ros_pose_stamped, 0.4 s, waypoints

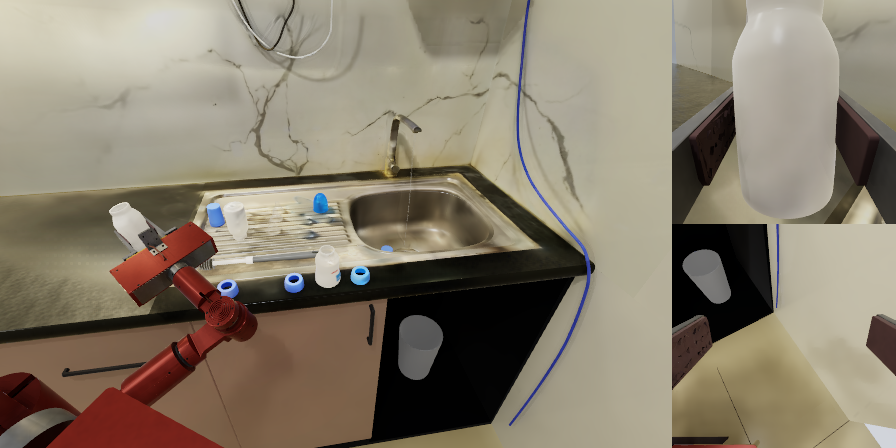R 415 -361 -113, 74 -2 -67, -1 -100 2, 94. L 434 619 154, 28 95 12, 95 -29 14, 48. Base. Head 23 34. Camera 101 21 529, 76 33 -56, 39 -92 -1
right_pose: {position: {x: 0.4151, y: -0.3611, z: -0.1129}, orientation: {x: 0.915, y: 0.001, z: 0.404, w: 0.012}}
right_gripper: {position: 0.0940}
left_pose: {position: {x: 0.4345, y: 0.6193, z: 0.1540}, orientation: {x: -0.503, y: -0.434, z: -0.628, w: 0.405}}
left_gripper: {position: 0.0479}
base: {forward: 0.0000, left: 0.0000, turn_left: 0.000}
head: {pan: 0.398, tilt: 0.598}

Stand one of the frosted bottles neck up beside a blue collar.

right_pose: {position: {x: 0.4152, y: -0.3601, z: -0.1130}, orientation: {x: 0.917, y: 0.001, z: 0.399, w: 0.013}}
left_pose: {position: {x: 0.4425, y: 0.5352, z: 0.1027}, orientation: {x: -0.540, y: -0.300, z: -0.707, w: 0.344}}
left_gripper: {position: 0.0340}
base: {forward: -0.0001, left: 0.0001, turn_left: 0.000}
